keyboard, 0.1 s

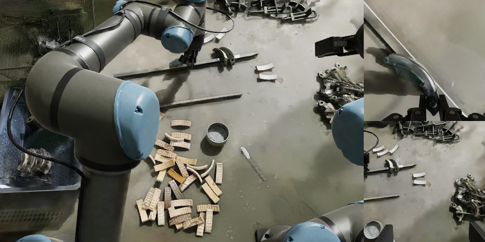R 325 529 402, -1 88 48, 100 -2 5, 88. L 27 906 647, 0 100 0, 51 0 86, 18. Camera 950, -1 91 42, 100 1 0

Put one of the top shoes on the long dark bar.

L> f2 x18
